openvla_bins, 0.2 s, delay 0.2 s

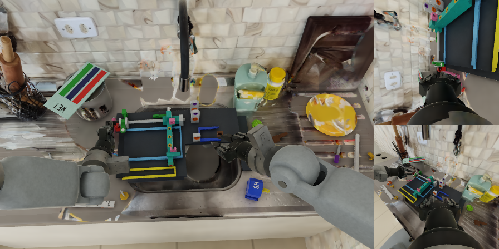R 90 45 858, -44 -17 88, 80 -53 29, 35. L -252 1 972, -3 -50 87, 4 87 50, 16. Camera 952, 0 -48 -88

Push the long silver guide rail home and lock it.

128 128 128 128 128 128 86 129 128 128 128 128 128 77
